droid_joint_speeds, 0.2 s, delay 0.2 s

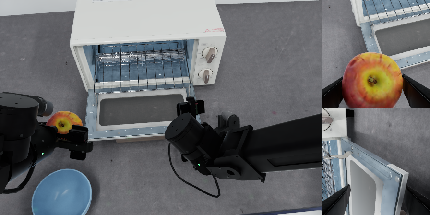R joints 56 95 41 6 40 126, 300 -58 48, 80 5 -60, -60 -5 -80, 65. L joints -28 48 38 -34 -10 -7, 249 201 149, 69 -20 -70, -28 -96 -1, 68. Camera -38 38 605, 57 -6 -82, -11 -99 0

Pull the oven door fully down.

[0.00, 0.01, 0.01, 0.00, 0.01, 0.00, 0.29, 0.00, 0.00, 0.00, 0.00, 0.00, 0.00, 0.70]
